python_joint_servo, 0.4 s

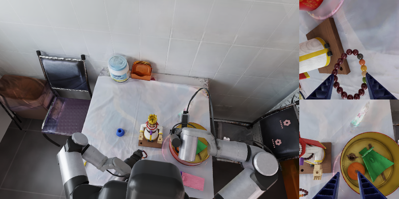R joints -94 -71 66 -133 -72 86 -2, 392 -154 303, 54 -2 -84, 0 -100 2, 31. L joints -67 48 -105 -135 -1 76 74, 295 55 76, 55 -31 -77, -73 27 -63, 52. Camera 28 0 1264, 49 3 -87, 11 -99 2
right.servo_j([-1.637, -1.235, 1.149, -2.323, -1.255, 1.503, -0.040])
right.gripper.move(0.031)
left.servo_j([-1.165, 0.839, -1.839, -2.350, -0.023, 1.333, 1.288])
left.gripper.move(0.052)

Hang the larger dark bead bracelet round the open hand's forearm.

right.gripper.move(0.032)
left.servo_j([-0.939, 0.795, -1.831, -2.219, -0.498, 1.360, 1.282])
left.gripper.move(0.046)
